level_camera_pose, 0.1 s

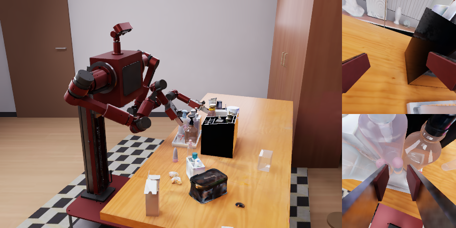R 63 767 1931, 58 82 0, 0 0 -100, 28. L 269 762 2123, 86 37 -35, -25 -29 -92, 92. Camera 903, 0 34 94, 100 0 0
R516692733558582500500500400028 L567690781586537465475471408092

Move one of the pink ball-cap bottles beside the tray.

R517694733558582501501500400028
